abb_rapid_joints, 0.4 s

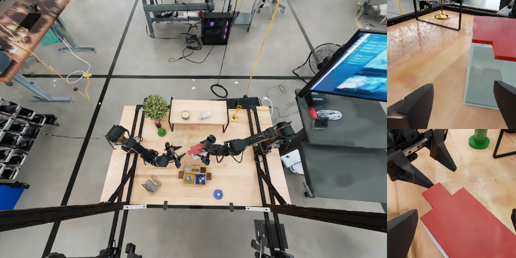R joints 15 92 54 -1 25 20, -31 -22 150, 25 78 -57, 95 -30 0, 79. L joints -25 101 26 47 -54 -26, -26 92 86, 50 -82 -29, -84 -53 5, 49. Camera -302 11 1037, 42 1 -91, 1 -100 0
T_ROB_R: MoveAbsJ [14.7,91.7,54.3,-0.9,24.6,19.6], vmax, fine, tool0;
T_ROB_R: g_MoveTo 79.3;
T_ROB_L: MoveAbsJ [-24.9,101.0,26.0,47.3,-53.6,-25.6], vmax, fine, tool0;
T_ROB_L: g_MoveTo 48.9;

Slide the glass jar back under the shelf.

T_ROB_R: g_MoveTo 79.7;
T_ROB_L: MoveAbsJ [-25.3,110.3,25.8,66.6,-50.1,-15.5], vmax, fine, tool0;
T_ROB_L: g_MoveTo 49.8;
